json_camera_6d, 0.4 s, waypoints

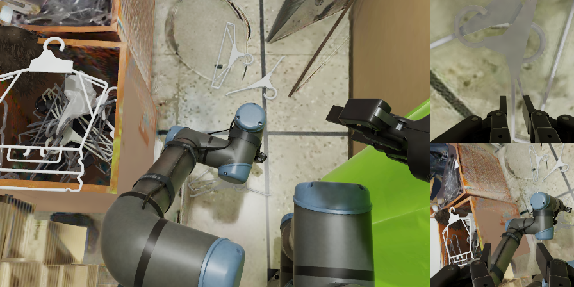R 173 -25 497, -44 -23 87, 75 43 50, 50. L 100 35 1219, 4 33 94, -75 -61 25, 19. Camera 1211, -2 -30 -95
{"right": {"position": [0.173, -0.025, 0.497], "rotation": [0.486, -0.874, 0.015, 0.755, 0.428, 0.497], "gripper": 0.050}, "left": {"position": [0.100, 0.035, 1.219], "rotation": [-0.657, 0.721, -0.223, -0.753, -0.610, 0.247], "gripper": 0.019}}

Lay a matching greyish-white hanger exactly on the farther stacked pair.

{"right": {"position": [0.173, -0.025, 0.497], "rotation": [0.486, -0.874, 0.015, 0.755, 0.428, 0.497], "gripper": 0.050}, "left": {"position": [0.101, 0.044, 1.239], "rotation": [-0.656, 0.722, -0.220, -0.754, -0.618, 0.221], "gripper": 0.018}}
